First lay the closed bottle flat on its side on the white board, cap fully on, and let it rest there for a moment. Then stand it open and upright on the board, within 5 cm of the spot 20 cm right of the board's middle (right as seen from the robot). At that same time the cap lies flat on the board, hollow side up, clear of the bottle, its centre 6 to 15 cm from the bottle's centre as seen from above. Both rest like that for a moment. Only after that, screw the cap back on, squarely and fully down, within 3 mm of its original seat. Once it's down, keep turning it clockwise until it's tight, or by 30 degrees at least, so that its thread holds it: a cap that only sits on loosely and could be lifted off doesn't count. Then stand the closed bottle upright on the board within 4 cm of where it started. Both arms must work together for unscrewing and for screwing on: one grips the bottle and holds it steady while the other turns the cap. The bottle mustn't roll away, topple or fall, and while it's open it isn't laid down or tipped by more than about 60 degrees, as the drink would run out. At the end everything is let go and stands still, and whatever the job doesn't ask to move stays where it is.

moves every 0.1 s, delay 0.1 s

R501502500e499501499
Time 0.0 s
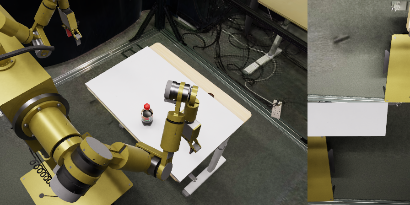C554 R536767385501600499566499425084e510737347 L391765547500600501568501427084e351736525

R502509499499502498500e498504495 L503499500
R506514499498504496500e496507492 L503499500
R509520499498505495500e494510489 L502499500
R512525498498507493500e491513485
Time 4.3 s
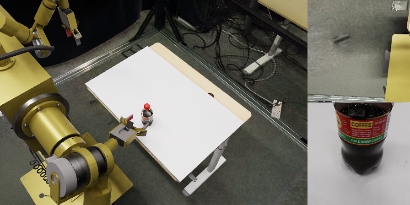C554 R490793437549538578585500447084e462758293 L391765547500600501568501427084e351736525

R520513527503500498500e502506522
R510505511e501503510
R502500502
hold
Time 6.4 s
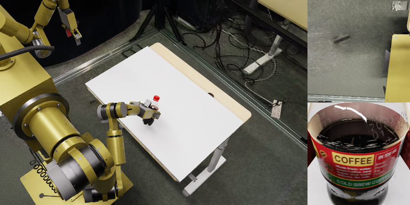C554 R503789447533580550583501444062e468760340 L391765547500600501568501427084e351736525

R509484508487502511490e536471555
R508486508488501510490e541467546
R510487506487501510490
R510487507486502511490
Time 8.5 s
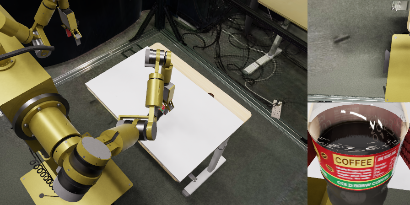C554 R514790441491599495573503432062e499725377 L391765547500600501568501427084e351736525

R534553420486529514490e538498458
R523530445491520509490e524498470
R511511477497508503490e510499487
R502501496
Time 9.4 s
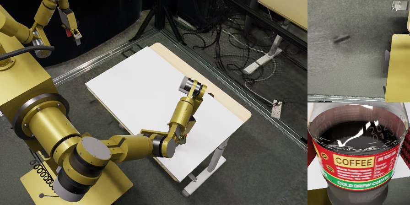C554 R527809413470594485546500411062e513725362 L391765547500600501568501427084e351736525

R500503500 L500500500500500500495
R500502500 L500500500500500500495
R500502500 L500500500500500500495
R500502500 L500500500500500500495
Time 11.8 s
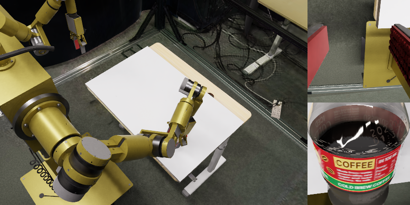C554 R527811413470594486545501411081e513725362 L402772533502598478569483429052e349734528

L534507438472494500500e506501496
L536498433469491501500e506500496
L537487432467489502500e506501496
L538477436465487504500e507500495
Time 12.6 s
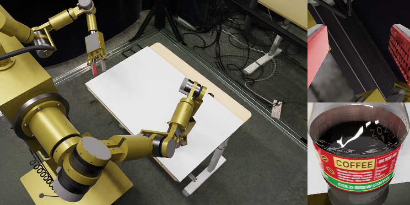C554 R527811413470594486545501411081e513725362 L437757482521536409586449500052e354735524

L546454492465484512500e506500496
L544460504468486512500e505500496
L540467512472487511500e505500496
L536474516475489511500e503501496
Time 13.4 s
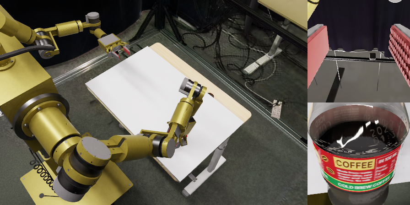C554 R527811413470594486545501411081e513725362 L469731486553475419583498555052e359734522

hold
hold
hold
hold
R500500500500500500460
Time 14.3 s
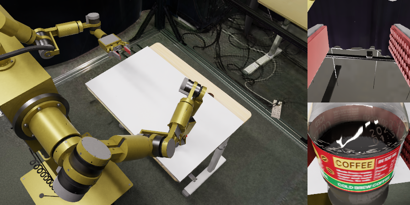C554 R527811413470594486545501411062e513725362 L469731487554474420583500556052e359734521

R503489505504497498460
R502492503503498498490
R503492504508495496490
R504490506513491494490
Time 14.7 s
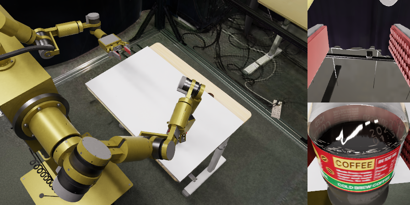C554 R527807416473596491549505413062e513728359 L469731487554474420583500556052e359734521

R504490506514490493490
R504490506514491493490
R504490506514491493490
R504490505514490493490
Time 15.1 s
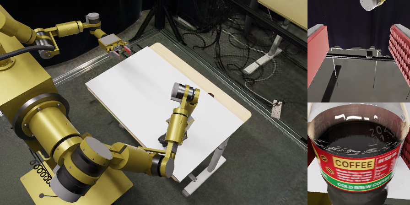C554 R529802419483598508562517423062e512736347 L469731487554474420583500556052e359734521

R501494502508494496490
hold
hold
hold
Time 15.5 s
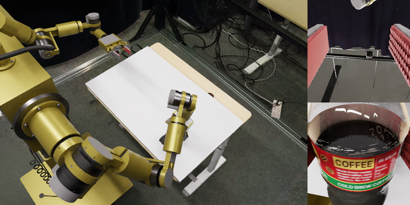C554 R529801419487598516568520430062e511739340 L469731487554474420583500556052e359734521

R501500503e500500500
R504500511503498497490e500500500
R507498523507496493490e500501497
R506496533510494490490e500502496
R504492543513491488490e499503495
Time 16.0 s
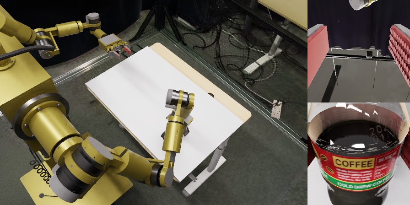C554 R532799427494597524572521434062e511739340 L469731487554474420583500556052e359734521

R498487550516488487490e499503495
R491481555518486486490e499503494
R481475558519484486490e499503494
R469466561521483486490e499503494
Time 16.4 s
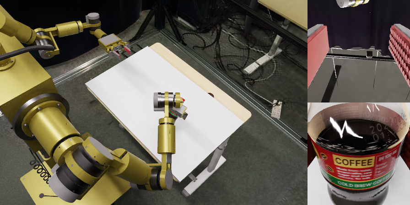C554 R530792451506587549587519455062e511740338 L469731487554474420583500556052e359734521

R457460558522482487490e498503494
R444457551522480489490e498504493
R437454541522480491490e498504493
R433454531521481492490e498504494
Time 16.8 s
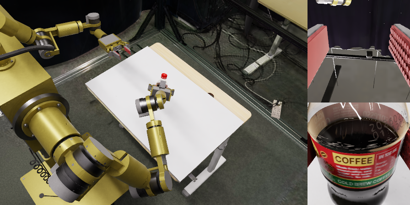C554 R510773475503564577598512487062e510741335 L469731487554474420583500556052e359734521

R433455522519483494490e498503495
R437457514517485496490e498502496
R447466506513487497490e498502497
R460475501510491498490e499502497
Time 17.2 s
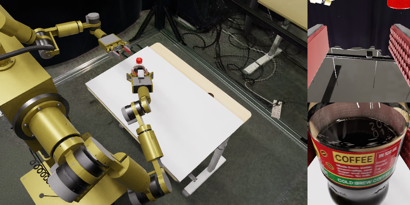C554 R482753484486540590599503514062e510743333 L469731487554474420583500556052e359734521

R477484500506495499490e499501498
R492495500e500500500
hold
hold
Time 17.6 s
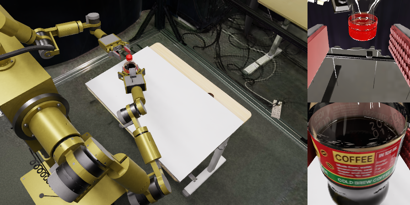C554 R474749484481534592598500521062e509743332 L469731487554474420583500556052e359734521

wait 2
L506496493e500500500
L518488479e502498502
L518487475e503497502
L508495486e501499501
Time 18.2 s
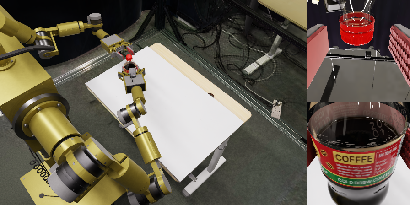C554 R474748484481534592598500521062e509743332 L474728482554474420583500556052e359734522

L501500497
hold
hold
hold
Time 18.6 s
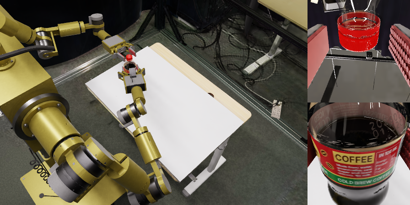C554 R474748484481534592598500521062e509743332 L475727479554474420583500556052e360733522

hold
L500500500500500500487
L500500500500500500487
L500499500500500500472
L500499500500500500483
L500500500500492500489
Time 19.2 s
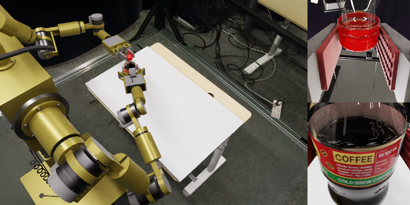C554 R474748484481534592598500521062e509743333 L475727479554474420583500556029e358735521

L501500500500484500491
L497503499500483500491
L496502498500483499491
L497501499500482500490
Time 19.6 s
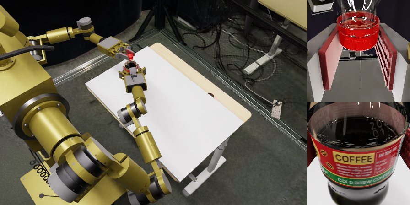C554 R475748484481534592598499520062e509743333 L477726480570474434569500573028e343746517

L496501498500483500490
L498503499499483500490
L498501499499483500490
L497500497500484500490
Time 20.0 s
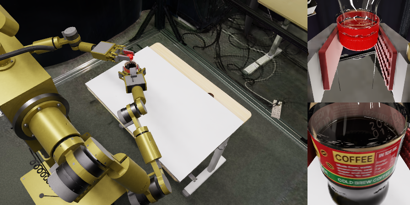C554 R475748484481534592598499520062e509743332 L477726480586474455546500589028e327754508

L498501497500484500490
L498499497499483500490
L499501499499483500490
L498500498500483500490
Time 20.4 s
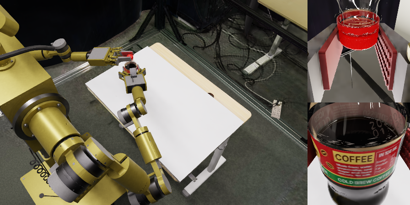C554 R475749484481534592598500520062e509743332 L477726481594474480521500598028e318758501

L499500499500483500490e498507481
L499500495500484500490
L499499498499483500490
L499498498498483500490
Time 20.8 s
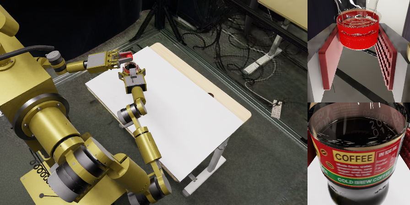C554 R474749484481534592598500520062e509743332 L477727481597475505494498600028e318761489

L499499499499483500490e505505420
L500499499499483499490e507499421
L499501501498482500490
L500494498498491500490
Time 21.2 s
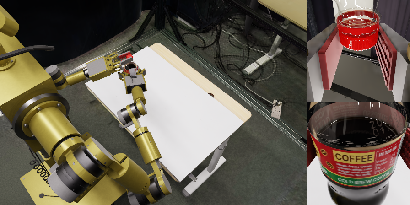C554 R474749484481534592598500520062e509743332 L476727482592474531468498595028e320763462

L500489498
L500488500
L500488501e504501508
L499488501e504502512
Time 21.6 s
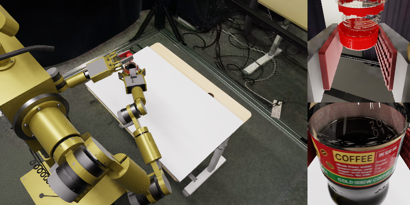C554 R474749483481534592598499520062e509743332 L477723481590475536463499593028e323762455

L499487500
L500492501
L500497501
hold
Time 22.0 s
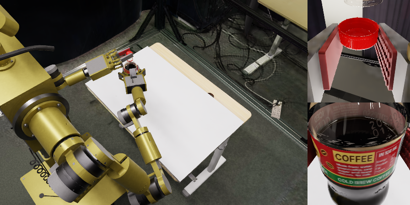C554 R474749483481534592598499520062e509743332 L477720481590475535463499593028e324762457

hold
R509503500501502501490e497503496
R534511501502508503490e491509487
R566525497503515503490e483514476
R588540485503520503490e476518465
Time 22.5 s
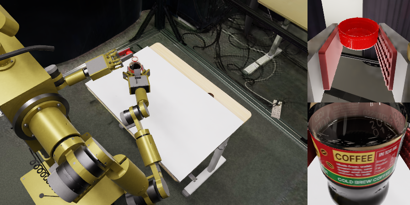C554 R484750484488530594599502513062e506746328 L477720481590475535463499593028e324762457

R597556468501522503490e470518459
R596568450499521500490e467515455
R584574436496518499490e466511455
R566570432495515498490e469506460
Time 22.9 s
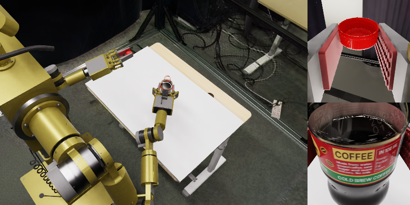C554 R525774469516529594598504482062e495752312 L477720481590475536463499593028e324762457

R545556440495511499490e475503468
R522538461496505499490e485501481
R508513485e495500493
R502503497
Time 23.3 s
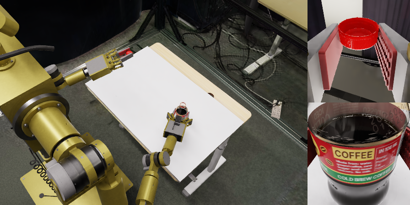C554 R541794449529534590595500469062e485754300 L477720481590475536463499593028e324762457

hold
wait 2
L501501499503500500490e501500501
L506503495509499502490e503500503
L512507491516498505490e507500505
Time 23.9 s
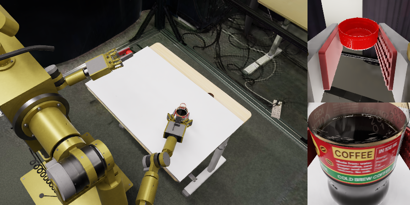C554 R541795448529534589595500469062e485754300 L477720481590474535463496593028e325762457

L517510487524498506490e510500507
L521514482531498508490e513500510
L525519478537497509490e515500512
L529524475543498509490e518499514
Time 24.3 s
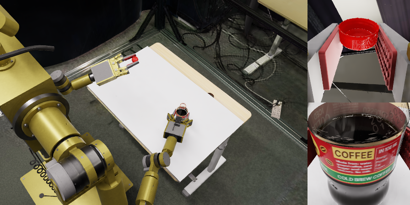C554 R541795448529534589595500469062e485754300 L485725474592471527462455581028e329763461

L530531473546498510490e519498515
L531538473551498510490e521497516
L530544472553499510490e522496516
L529553475555500509490e522495517
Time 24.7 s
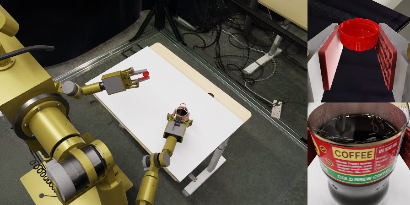C554 R541795448529534589595500469062e485754300 L498740462596473508472408526028e337762467

L526559479554502508490e522494517
L523565484555503509490e522493517
L518567490553504508490e521493516
L513568496550505507490e521492516
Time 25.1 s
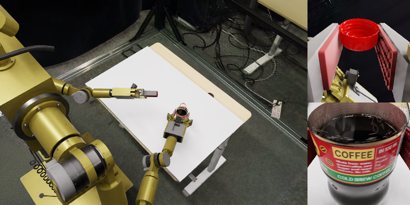C554 R541795448529534589595500469062e485754300 L508767453599489487484416448029e347759474

L509566502546506507490e519492514
L505562507542507506490e517492513
L501555510538507505490e515492511
L499549512532507505490e513493510
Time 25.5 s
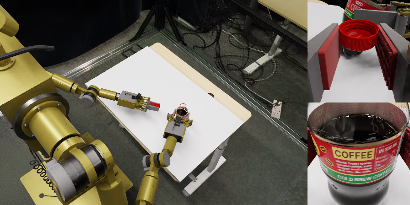C554 R541795448529534589595500469062e485754300 L511796455597512477482467407029e354756480

L498539512525506504490e511493508
L498528510518505503490e508495506
L499515506510503502490e504497503
L500505503504501501490e501499501
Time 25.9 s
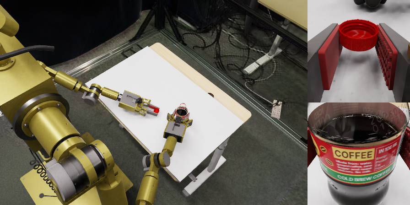C554 R541795448529534589595500469062e485754300 L510811459593526475475499403029e358754483

hold
hold
hold
hold
R500501500500500500508 L500501500500500500508
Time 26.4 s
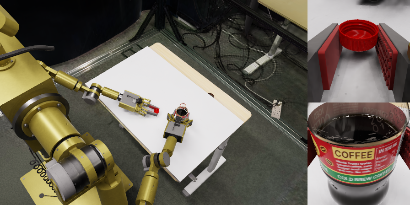C554 R541795448529534589595500469062e485754300 L509812459593527475474501403029e359753484

R500502499 L500502500
R500502500 L500502500
R500503500 L500503500
R500503500 L500503500
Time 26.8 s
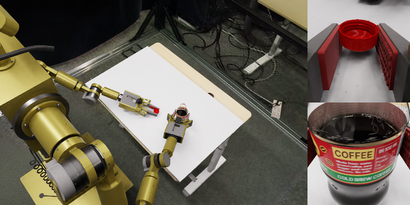C554 R542796448529534589595500469062e485754300 L510812459593527475474501403029e359753483

R500503500 L500502500
R500503500 L500503500
R500502500 L499504500
R500502500 L499503500
